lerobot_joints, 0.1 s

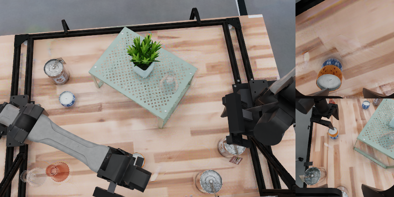R joints 44 61 61 -59 28 39, -118 -257 250, 3 65 -76, 100 -5 -1, 74. L joints -30 134 119 -78 -4 84, -159 49 92, 8 1 -100, 37 93 4, 74. Camera -267 -17 993, 32 -2 -95, -5 -100 0
{"right_j1.pos": 44.2, "right_j2.pos": 61.3, "right_j3.pos": 60.6, "right_j4.pos": -58.5, "right_j5.pos": 27.8, "right_j6.pos": 38.6, "right_grip.pos": 100, "left_j1.pos": -30.4, "left_j2.pos": 134.1, "left_j3.pos": 119.2, "left_j4.pos": -77.7, "left_j5.pos": -3.6, "left_j6.pos": 83.6, "left_grip.pos": 100}

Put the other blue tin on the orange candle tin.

{"right_j1.pos": 44.2, "right_j2.pos": 61.3, "right_j3.pos": 60.6, "right_j4.pos": -58.5, "right_j5.pos": 27.8, "right_j6.pos": 38.6, "right_grip.pos": 100, "left_j1.pos": -24.0, "left_j2.pos": 115.7, "left_j3.pos": 95.3, "left_j4.pos": -69.2, "left_j5.pos": 1.5, "left_j6.pos": 74.2, "left_grip.pos": 99}
